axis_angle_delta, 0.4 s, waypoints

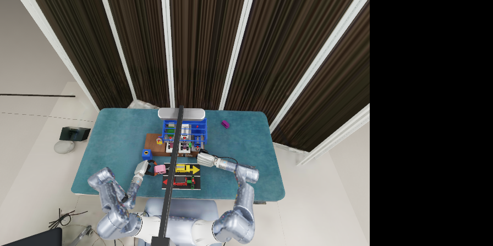R 466 -126 115, 61 6 -79, -10 99 -1, 16, tips -19 99 102, -38 115 130, -34 77 77, -48 82 64, -65 80 58. L 364 177 57, 18 -79 -59, 98 21 0, 55, tips -4 91 126, 11 134 149, 13 82 72, 32 78 72, 49 80 66. Camera -93 -35 1273, 56 3 -82, 5 -100 0

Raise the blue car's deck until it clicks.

right position: 0.1 0.0 7.8; rotation: 0.89 -0.41 0.20 0.5; gripper: 0.3; index: 0.0 0.0 0.0
left position: 0.0 0.0 0.0; gripper: 6.1; thumb: 0.0 0.0 0.0
